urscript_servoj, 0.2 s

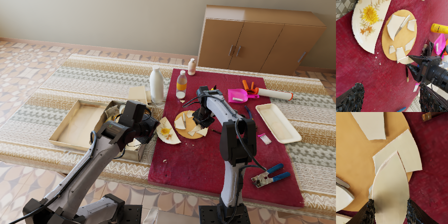R joints 9 119 100 -67 0 56, 411 -161 84, 7 2 -100, -74 -67 -7, 33. L joints -24 68 66 -46 10 -80, 293 72 235, 54 -42 -73, 58 -45 68, 56. Camera -90 16 820, 63 0 -78, 1 -100 1
servoj([0.1582, 2.0748, 1.7511, -1.1689, -0.0067, 0.9806]) # right
rq_move(165) # right
servoj([-0.4116, 1.1902, 1.1591, -0.7991, 0.1669, -1.3930]) # left
rq_move(103) # left

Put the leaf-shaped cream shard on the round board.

servoj([0.1885, 2.2405, 2.0225, -1.3122, 0.0005, 0.8365]) # right
rq_move(255) # right
rq_move(101) # left
